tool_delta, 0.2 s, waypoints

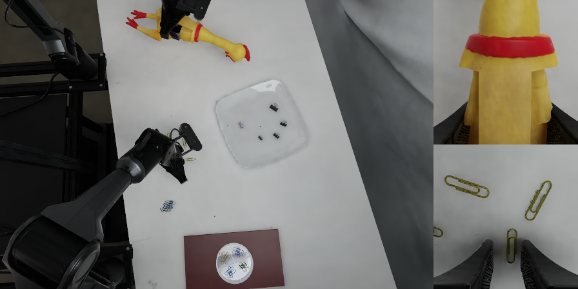R -127 741 101, 0 100 0, 52 0 -85, 23. L -104 632 462, 0 100 0, -32 0 -95, 54. Camera 757, 0 98 19, 100 0 0

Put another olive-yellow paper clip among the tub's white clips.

R500502504500500501501 L500500499500500500495
